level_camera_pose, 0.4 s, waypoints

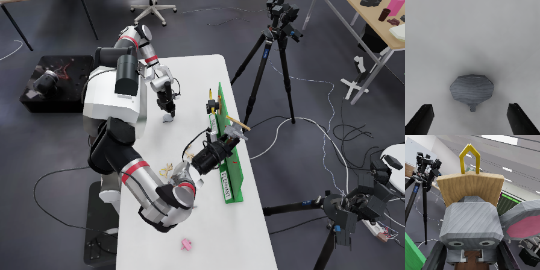R 121 892 602, 75 -15 65, 53 -45 -72, 56. L -226 1222 1030, 0 100 -3, 75 -2 -66, 86. Camera 1285, 0 82 57, 100 0 0
R530723400575485565553455428056 L443806507500600497575498434086

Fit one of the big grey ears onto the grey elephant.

R530723400575485565553455428015 L444818508499600497577499436087
